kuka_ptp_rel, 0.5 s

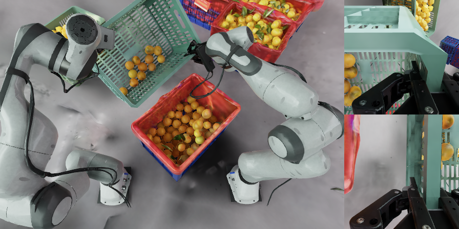R joints -3 -9 27 -120 55 139 25, 554 -43 451, 34 67 -66, 39 54 74, 17. L joints -15 -42 0 -124 36 118 25, 456 380 653, 70 35 -63, 40 53 74, 17. Camera -171 46 1163, 46 -1 -89, -1 -100 0

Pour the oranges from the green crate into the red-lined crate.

R: PTP_REL {A1 0.01, A2 -0.09, A3 0.00, A4 -0.01, A5 -0.03, A6 -0.03, A7 0.07}
R: GRIP(0.0)
L: GRIP(0.2)
